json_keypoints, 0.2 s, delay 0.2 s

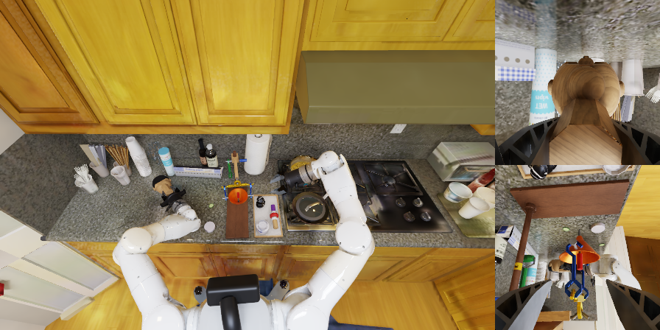R 516 -182 287, 10 80 -59, -99 14 1, 52. L 667 391 117, 78 61 -16, -61 79 1, 42. Camera -87 -37 1111, 67 -4 -74, -6 -100 -1
{"right": {"points": [503.9, -277.5, 358.2, 551.8, -186.7, 286.4, 480.3, -176.9, 287.5]}, "left": {"points": [573.6, 318.4, 136.0, 648.0, 415.6, 116.8, 686.1, 366.6, 116.4]}}

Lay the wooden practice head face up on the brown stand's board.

{"right": {"points": [504.0, -277.6, 358.3, 551.7, -186.8, 286.4, 480.4, -177.0, 287.4]}, "left": {"points": [573.6, 319.9, 140.8, 661.0, 400.7, 122.5, 673.3, 385.0, 122.4]}}
